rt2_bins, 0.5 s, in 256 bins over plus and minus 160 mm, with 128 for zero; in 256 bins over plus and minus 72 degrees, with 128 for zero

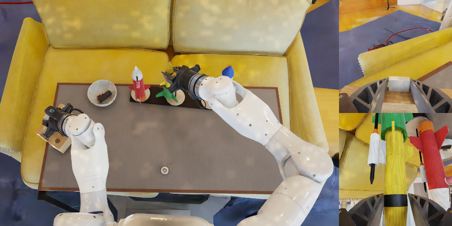R 612 18 446, 59 61 -53, -71 70 2, 30. L 451 483 320, 38 73 -56, 88 -47 -1, 27. Camera -14 3 1459, 41 0 -91, 5 -100 2

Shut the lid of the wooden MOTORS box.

0 128 128 128 128 128 128 255 128 128 128 128 129 128 188
